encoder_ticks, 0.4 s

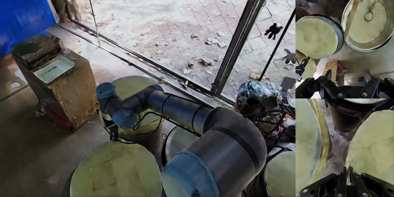R joints 92 -62 90 -113 -87 -57, 619 -77 83, -9 5 -99, -85 52 10, 10. L joints 71 -125 111 -104 -81 -16, 386 294 426, 49 0 -87, 1 100 1, 88. Camera 160 58 895, 54 -38 -75, -58 -82 0
3090,1343,3070,760,1060,1400,10,2860,623,3308,868,1130,1867,88

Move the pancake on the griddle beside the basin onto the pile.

3077,1264,2972,884,1026,1405,0,2860,623,3308,868,1130,1867,88
